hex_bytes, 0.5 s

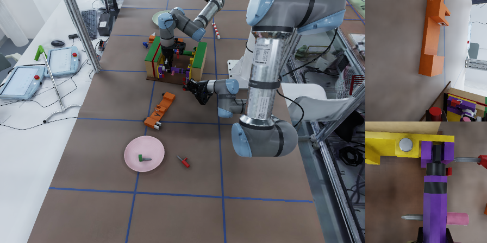R -81 933 1054, 4 100 -8, -22 -7 -97, 31. L 15 961 923, -76 49 44, -50 -86 10, 16. Camera 1026, 0 82 58, 100 0 0

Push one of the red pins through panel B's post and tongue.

7F77FA8377B47F0803FFE800800800800800800FFF
